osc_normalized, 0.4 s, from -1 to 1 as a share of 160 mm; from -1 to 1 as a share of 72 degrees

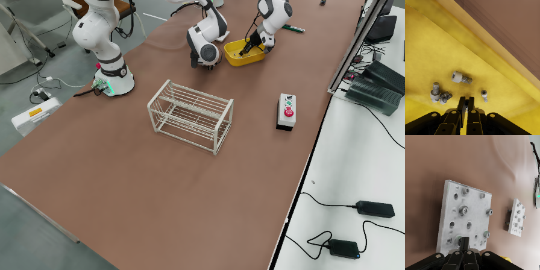R 339 -144 56, -34 69 -64, -28 58 77, 0. L 451 36 25, -54 -5 -84, 8 -100 1, 8. Camera 861 -1133 869, -30 51 -81, 87 50 -1

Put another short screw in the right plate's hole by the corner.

[0.000, 0.000, 0.000, 0.000, 0.000, 0.000, 1.00, -0.221, -0.213, 0.340, -0.117, -0.194, -0.080, 1.00]
